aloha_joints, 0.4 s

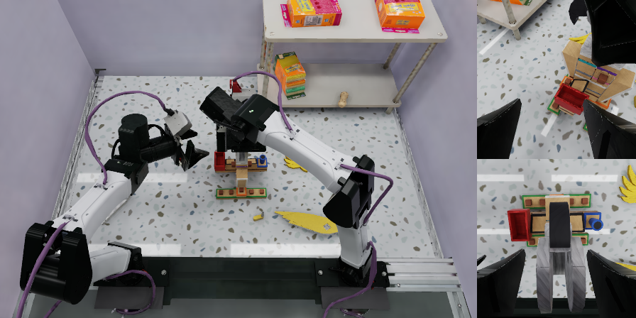R joints 54 114 119 -75 25 48, 294 5 209, 52 0 -86, 1 -100 1, 70. L joints -13 69 39 8 45 15, 309 120 198, 49 -83 -25, -86 -51 0, 72. Camera -170 15 961, 49 0 -87, 0 -100 1
[-0.225, 1.196, 0.688, 0.142, 0.777, 0.270, 0.83, 0.940, 1.982, 2.069, -1.307, 0.430, 0.835, 0.81]

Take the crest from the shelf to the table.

[-0.225, 1.196, 0.688, 0.142, 0.777, 0.270, 0.84, 1.071, 1.836, 1.983, -1.430, 0.447, 0.956, 0.82]
